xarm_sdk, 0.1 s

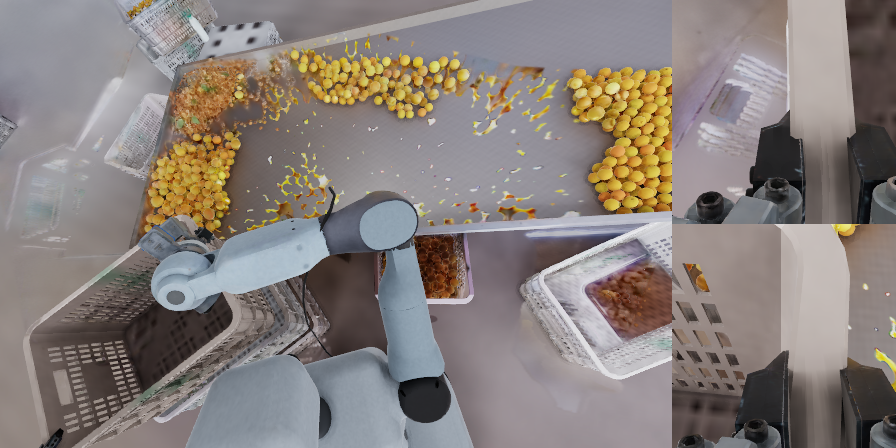R 459 210 811, 66 36 -66, 48 -88 0, 17. L 93 616 803, 67 23 -70, 34 -94 1, 12. Camera 90 -238 1429, 39 14 -91, -25 -94 -25
right.set_servo_cartesian([459.4, 210.1, 811.1, -179.8, -48.5, 28.3])
right.set_gripper_position(143)
left.set_servo_cartesian([93.3, 615.8, 802.6, 179.0, -45.4, 20.5])
left.set_gripper_position(104)

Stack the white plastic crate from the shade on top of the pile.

right.set_servo_cartesian([460.7, 207.3, 811.6, -180.0, -48.8, 28.6])
right.set_gripper_position(0)
left.set_servo_cartesian([93.6, 615.5, 807.6, 179.6, -45.9, 20.2])
left.set_gripper_position(0)
